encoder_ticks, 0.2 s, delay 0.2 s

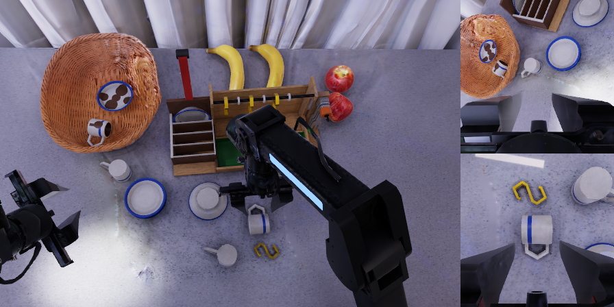R joints 24 137 109 -81 -7 23, 332 -71 76, -35 -1 -94, -1 100 0, 53. L joints 15 81 55 -35 21 -100, 342 287 202, 53 -20 -82, -81 -40 -43, 43. Camera 156 18 804, 40 -5 -92, -9 -100 1
2326,3612,3287,1132,1968,2312,53,2221,2972,2676,1652,2282,911,43

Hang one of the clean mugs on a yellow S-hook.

2328,3607,3238,1179,1971,2315,53,2221,2972,2676,1652,2282,911,43
